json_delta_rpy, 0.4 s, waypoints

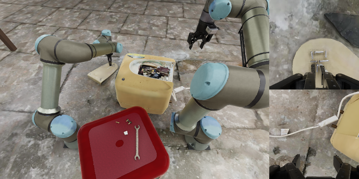R 451 -377 399, -1 0 -100, -17 99 0, 70. L 693 256 46, -7 3 -100, -97 -23 6, 12. Camera -271 1 888, 61 1 -79, 1 -100 -1

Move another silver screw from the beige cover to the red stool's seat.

{"right": {"position": {"x": -0.1, "y": 0.2, "z": 0.0}, "rotation": {"roll": 0.0, "pitch": 0.1, "yaw": 0.0}}, "left": {"position": {"x": -1.0, "y": 0.8, "z": -3.4}, "rotation": {"roll": 0.1, "pitch": 0.1, "yaw": -0.1}}}
